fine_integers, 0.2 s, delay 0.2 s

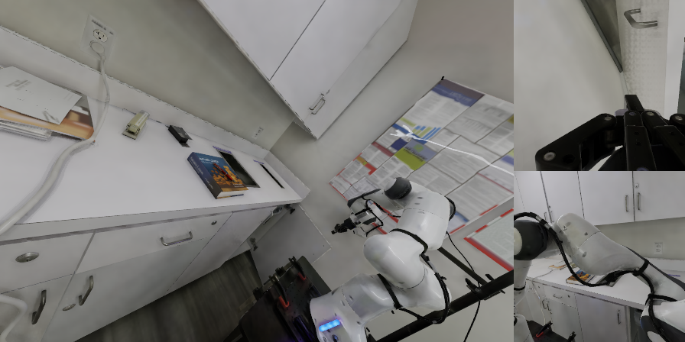R 155 -675 10, 18 -11 -98, 50 86 0, 0. Camera 241 692 356, 46 -84 -29, -59 -53 60
15536,-67491,1042,7671,28363,-856,22

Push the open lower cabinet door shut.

16498,-66431,825,7561,28322,-277,9
